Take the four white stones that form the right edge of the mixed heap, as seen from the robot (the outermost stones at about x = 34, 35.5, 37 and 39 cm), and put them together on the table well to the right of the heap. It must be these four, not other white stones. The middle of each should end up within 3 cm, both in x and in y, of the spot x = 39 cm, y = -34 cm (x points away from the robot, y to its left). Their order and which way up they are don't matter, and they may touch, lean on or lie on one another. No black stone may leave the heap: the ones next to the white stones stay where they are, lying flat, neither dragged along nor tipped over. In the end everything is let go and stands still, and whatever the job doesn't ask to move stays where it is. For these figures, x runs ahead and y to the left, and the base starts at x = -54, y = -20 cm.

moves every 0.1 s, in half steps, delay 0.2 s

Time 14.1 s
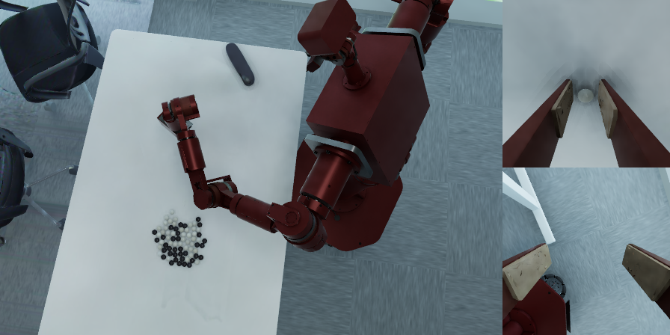C578 R573912466471595513550503587074e656819427 L441842352500600500576501435023e471784289 E500548

hold
L497478495500498500500
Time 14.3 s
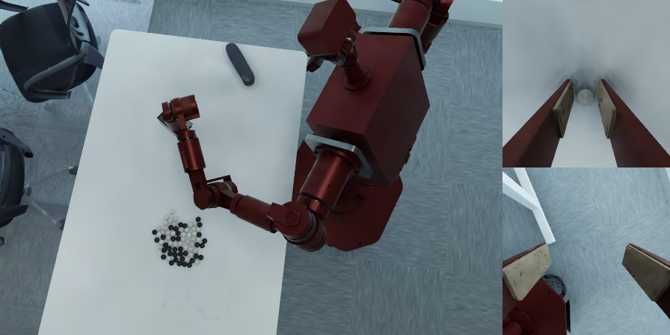C578 R573912466471595513550503587074e656819427 L441842352500600500576501435023e470784289 E500548

L497458490
L487468464500470500500
L478486436500444500500
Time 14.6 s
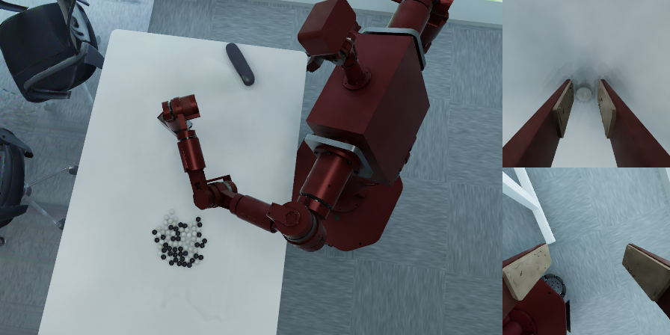C578 R573912466471595513550503587074e656819427 L441839352499600500576500435023e470784288 E500548

L474498421500436500526
L473502414500434500526
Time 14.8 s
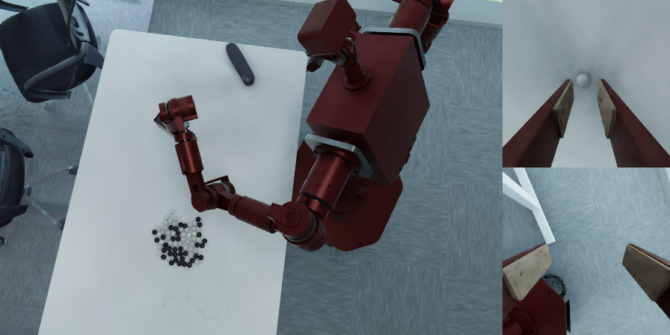C578 R573912466471595513550503586074e656819427 L439836346500600501588501452023e469785284 E500548

L472502413500432500506
L472502413500432500500
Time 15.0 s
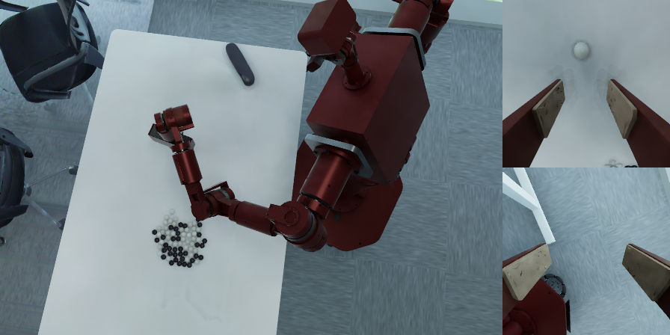C578 R573912466471595513550503586074e656819427 L437836339499600501595501469046e469787280 E500548

L472502413500434500500
L471502411499434498500
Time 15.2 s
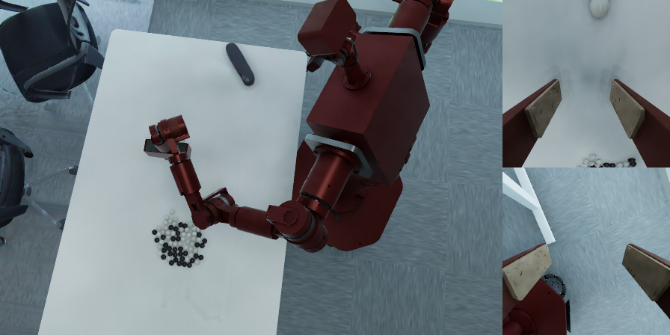C578 R573912466471595513550503586074e656819427 L433836328499600501600501502049e469789272 E500548

L471504406499438498500
L469504403500442500500
